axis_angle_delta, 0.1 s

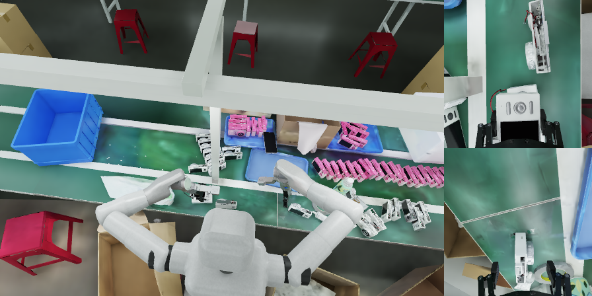R 390 -311 109, -12 -30 -95, 95 -31 -2, 70. L 387 143 93, 23 -38 -90, -97 2 -25, 59. Camera -126 20 1350, 55 4 -84, 9 -100 2

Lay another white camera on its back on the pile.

right position: -0.4 -3.3 -2.1; rotation: -0.99 0.09 0.10 5.7; gripper: 7.0
left position: 0.3 2.3 -1.0; rotation: -0.23 0.84 0.49 12.6; gripper: 1.9
